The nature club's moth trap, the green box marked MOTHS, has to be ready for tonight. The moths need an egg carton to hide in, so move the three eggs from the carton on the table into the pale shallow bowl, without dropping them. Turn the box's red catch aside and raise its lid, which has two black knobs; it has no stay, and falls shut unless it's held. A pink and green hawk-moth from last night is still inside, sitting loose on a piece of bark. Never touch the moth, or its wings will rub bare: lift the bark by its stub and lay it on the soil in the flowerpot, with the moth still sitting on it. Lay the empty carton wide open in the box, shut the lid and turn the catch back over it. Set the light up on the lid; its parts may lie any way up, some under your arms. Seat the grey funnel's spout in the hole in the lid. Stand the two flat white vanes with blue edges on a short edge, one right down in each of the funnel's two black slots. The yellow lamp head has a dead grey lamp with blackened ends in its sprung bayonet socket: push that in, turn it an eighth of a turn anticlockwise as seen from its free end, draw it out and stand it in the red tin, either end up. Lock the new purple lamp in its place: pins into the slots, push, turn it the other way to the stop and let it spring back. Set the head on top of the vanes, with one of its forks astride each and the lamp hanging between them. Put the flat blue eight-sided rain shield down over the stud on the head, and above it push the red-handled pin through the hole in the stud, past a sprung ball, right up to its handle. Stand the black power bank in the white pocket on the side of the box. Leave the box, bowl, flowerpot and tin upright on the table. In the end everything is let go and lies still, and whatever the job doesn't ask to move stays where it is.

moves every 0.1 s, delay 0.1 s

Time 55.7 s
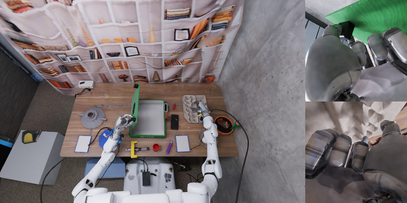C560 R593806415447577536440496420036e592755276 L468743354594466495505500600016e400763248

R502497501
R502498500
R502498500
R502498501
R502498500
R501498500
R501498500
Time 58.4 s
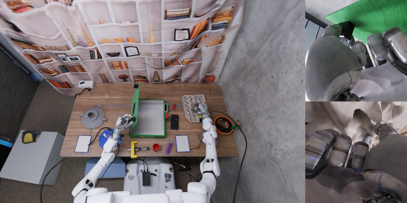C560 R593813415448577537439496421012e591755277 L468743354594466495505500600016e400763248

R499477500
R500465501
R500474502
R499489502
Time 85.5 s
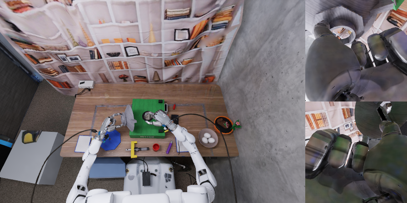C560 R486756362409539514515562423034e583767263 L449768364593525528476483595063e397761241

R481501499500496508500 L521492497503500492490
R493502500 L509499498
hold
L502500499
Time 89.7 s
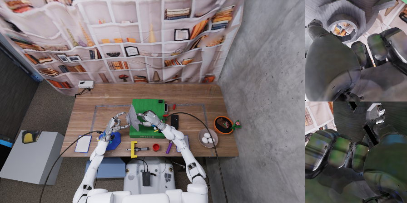C560 R471761363409541511521567428013e573766274 L452765363594517529474482595085e400763239

R507504505517496479490 L460502492493496507500
R509503507518496479490 L453507491488494510496
R509504507517496479490 L451513491484493512500
R511506507517496478490 L451516490484493513493
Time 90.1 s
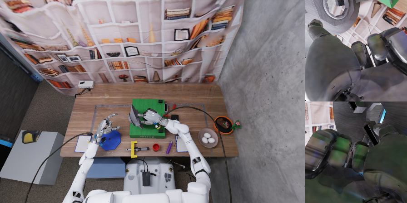C560 R475765366424562520546572448013e579759281 L433769360589533532468495595084e389753230

R512507507517495478490 L452516490485494512495
R513507508517495478490 L451519491486495510493
R513508509517495478490 L450520492487495509494
R514509510517495478490 L449522493487495509492
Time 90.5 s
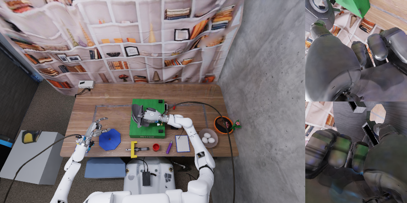C560 R480769369445577533571564469013e584751288 L414776356581551530461509591072e380739222

R515510510517495478490 L449522493487495508495
R515511509516495478490 L450523494488495507492
R514512508516495478490 L450525495488496507494
R513514509516496477490 L451526495488496506493
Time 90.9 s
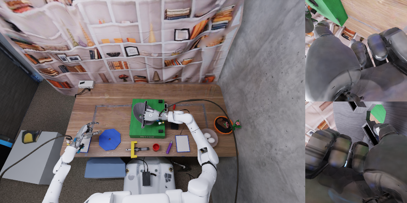C560 R487775374468580550589543487013e587745292 L394786352574563523454522586059e376732221

R512516508516496477490 L451526496488496505495
R510518505516496477490 L453529495488496505500
R508520504515496477490 L454531496488496504500
R503518501513497480490 L457534495488495503500
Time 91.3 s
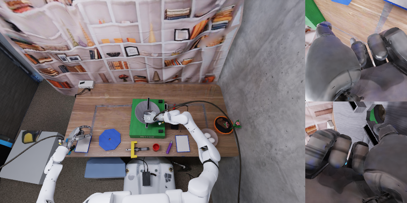C560 R492783378492573568599513498013e587741295 L376797349569571515449533579054e375730226

R500516499511497483490 L459537496487495502500
R497509497505498491490 L468534497488495501500e504513519
R497503497 L475530499490495500500e505514517
L488515501496497500500
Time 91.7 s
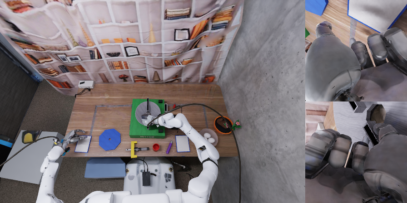C560 R492787378500567574600499501013e586741296 L363811347568573507443545569054e375732232

L496504502
hold
hold
hold
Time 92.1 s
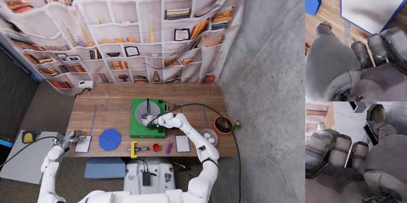C560 R492787378500567575600499501013e586741296 L362812347567574508442545568054e375734234

hold
R501503501
R500505501
R499507500
R499508499
R499507496
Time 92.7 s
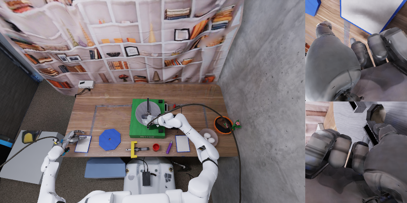C560 R492789378501566575600498500013e586741296 L362812347567574508442545568054e375734234

R499505495
R500503497498499500490
R500502499496499500490
R500500502494500501490
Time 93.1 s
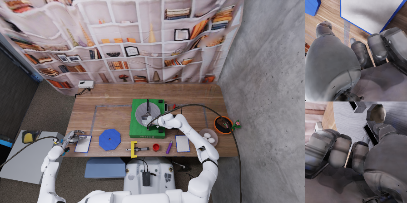C560 R492790377500568573600498501013e585741296 L362812347567574508442545568054e375734234

R500499504492500501490
R501500506492500501490
R501500506492500500490
R501502505494500500490e496484513
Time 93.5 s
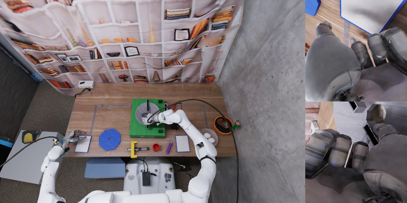C560 R492790379499576565600500502013e582737300 L362812347567574508442545568054e375734234

R501504505496500500490e499485509
R503504503
R502504502
R502504501
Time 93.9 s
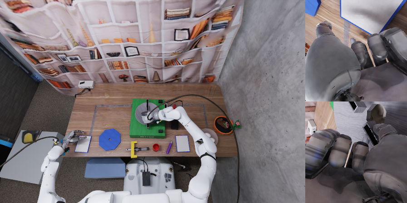C560 R492790380498578562600500503013e581734303 L362812347567574508442545568054e375734234

R502504501
R502504501
R502504501
R502504501
R502504501
R502504501
R502504501
R502504501
R502504501
R502504501
R502504501
R502504501
R501502501500501500514
R500501500500500500512
R500502500500500500521
R500503498500500500516
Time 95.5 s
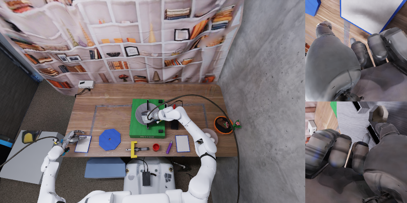C560 R492790380499578562600500502027e581734303 L362812347567574508442545568054e375734234

R500503498500500500507
R500503498e503496501
R501502499e503495501
R502501500
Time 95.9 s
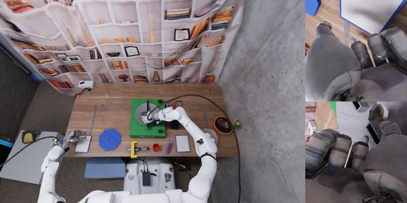C560 R492790380499578563600500502034e582733303 L362812347567574508442545568054e375734234

R500501499
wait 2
L500507500
L500514500
L501518500
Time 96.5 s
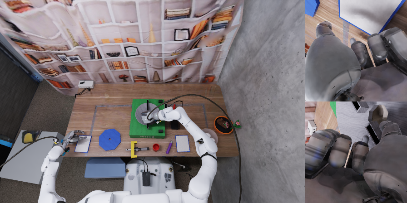C560 R492790380499578563600500502034e582733303 L362815347567574508442545568054e376735235

L501517501
L500511499
L500508497
L500504493
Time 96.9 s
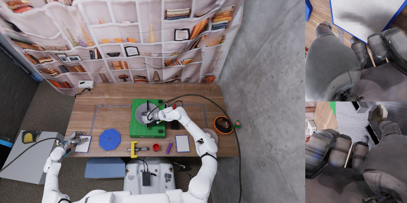C560 R492791380499578563600500502034e582733303 L361820346567574508442545568054e377738235

L500502490
L499500482
L499500475
L499501471
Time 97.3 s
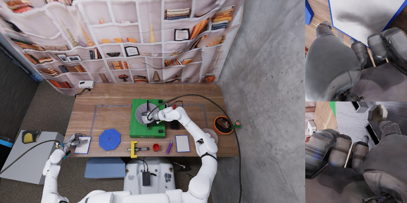C560 R492791380499578562600500502034e582733303 L361820341567574508442545568054e377737232

L499502471
L498502472
L498502474
L499502480
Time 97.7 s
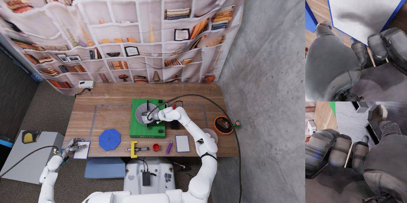C560 R492791380499578562600500502034e582733303 L361820330567574508442545568054e376734225

L500501486
L500500493
L500501497
hold
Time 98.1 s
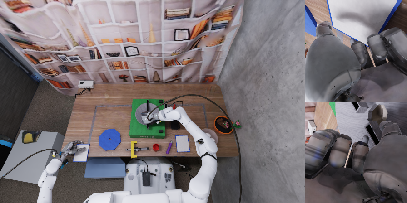C560 R492791380499578562600500502034e582732304 L361820327567574508442545568054e376732222

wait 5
R500490500 L501494503
R500479500 L501487507
R501469503499502501500 L498476509504495499500
R502465505498505503500 L495468510509490498500
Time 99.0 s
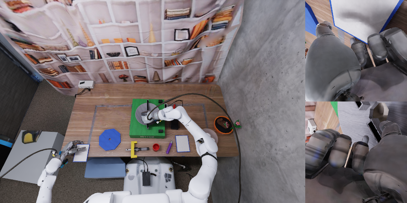C560 R492785378498580561600501502034e583731304 L361816330567573511440544567054e376731218

R504473506494512507500e507493500 L492470500512485496496
R505483505490518510500e510501494 L490471495514481495500
R513493504488521510500 L484481481511479494495
R514497500487521511500 L481488472508479493500
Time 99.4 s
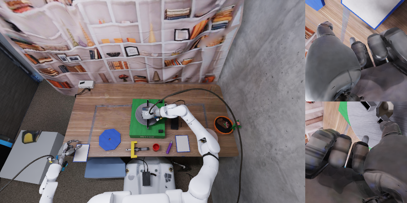C560 R493776379500587549597512479034e586731302 L356806327565564541427538557047e380730205

R517498497487522512500 L478499465503481492500
R519499495487522512500 L479505463499484491500
R523503491488521512506 L479509464496487490500
R525504489488521512506 L480511464495489490500
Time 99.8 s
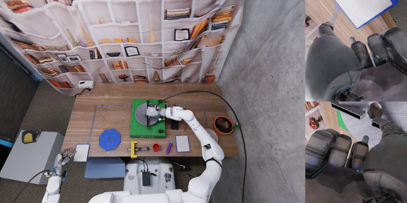C560 R500775377496595531582521447036e594737292 L348808312561556556421549538046e386729193

R528506486487521512505 L482515464493492487493
R530507485487522512500 L483519463491493484493
R533510484487522512500 L484519470489495482500
R535512482488521512500 L488517475489497481500
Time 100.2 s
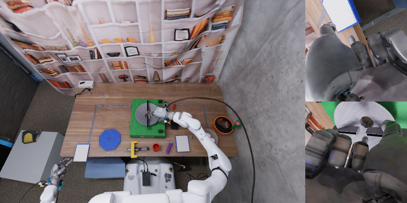C560 R512778372486598514557520420040e603742277 L344817296568547556433571523038e387727191

R538514481488521511500 L493514485489499479500
R539516479487522511500 L496513491489500478500
R540518478487522511506 L501510500491501477500
R541520477487522511506 L504509505491501477500
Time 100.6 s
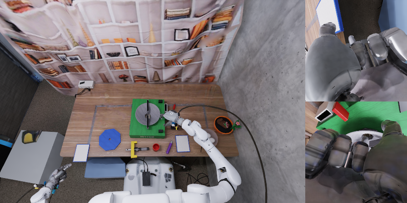C560 R527783365472596502527510404042e611742259 L344822291582528550461591512038e381728202

R543521478487522511506 L507507513492502476500
R544523478487522511500 L510504518493503476500
R543525478487522511500 L508503519494502480500
R542526479487522511500 L506503517495502483500
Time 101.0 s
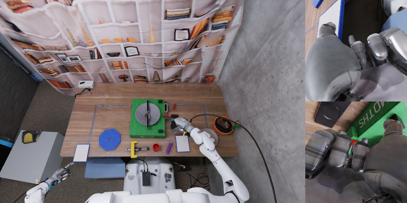C560 R544792357456590495495492400047e614742243 L349824295590503544495600503038e378735221

R539527481486522511500 L502501513498501491500
R537527483486523510500 L497498512e501503515
R531528485486522510500 L498498504
R526528488487521511500
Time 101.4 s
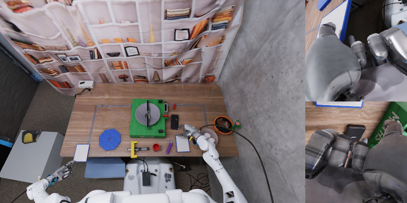C560 R558804350441581494468469411047e612746231 L350825298590497543503600501038e378740234

R519525493489518510500
R514522497490516508500 L499499502
R506511500495509504500e497504502 L499499502
R501502502e501499502
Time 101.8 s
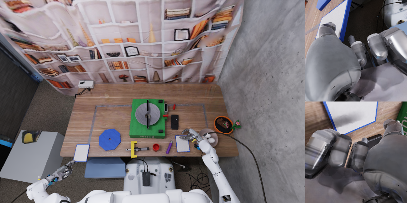C560 R563812348431573497454453424047e608751227 L350825298590497543503600501038e378740234

hold
hold
hold
L508499504
L516499508
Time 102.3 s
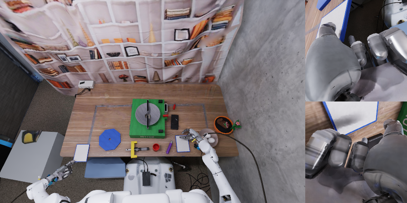C560 R563812348432573497454454424047e608751227 L350825300590497544502600502038e378739232

L519500505
L515500503
L512499503
L511499503
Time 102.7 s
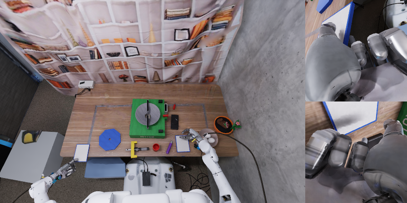C560 R563812348432573497454454424047e608751227 L356824302590497543502600502038e377737226

L507500501
L503500500
L500500499500500500463
L500500500500500500463
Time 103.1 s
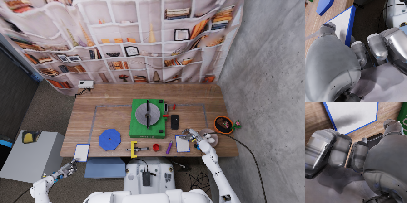C560 R563812348432573497454454424047e608751227 L358824303590497543502600501007e377736224

L500500500500500500495
hold
hold
hold
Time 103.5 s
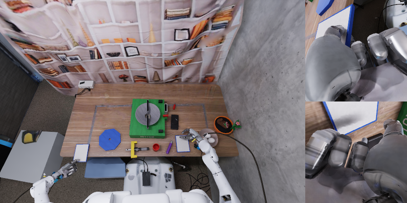C560 R563812348432573497454454424048e608751227 L358824303590497543502600501006e377735223

L500496500
L500493500
L500483500
L500475500
L500482500
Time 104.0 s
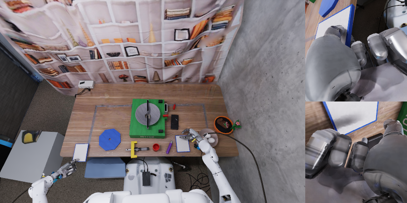C560 R563812348432573497454454424048e608751227 L358818303590497543502600502006e376732221

L500494499
hold
hold
hold
